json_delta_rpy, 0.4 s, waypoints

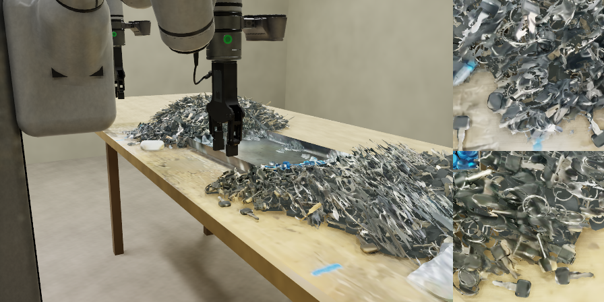R 186 -328 131, 1 0 -100, 2 -100 0, 39. L 185 341 147, 1 -1 -100, -5 -100 1, 39. Camera -143 -946 298, 46 85 -25, 88 -47 0

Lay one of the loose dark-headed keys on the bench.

{"right": {"position": {"x": -48.5, "y": -0.7, "z": -14.3}, "rotation": {"roll": -0.1, "pitch": 8.9, "yaw": -2.2}, "grip": 0.58}, "left": {"position": {"x": -47.3, "y": 6.0, "z": -10.1}, "rotation": {"roll": 0.9, "pitch": 8.5, "yaw": 1.7}, "grip": 0.58}}
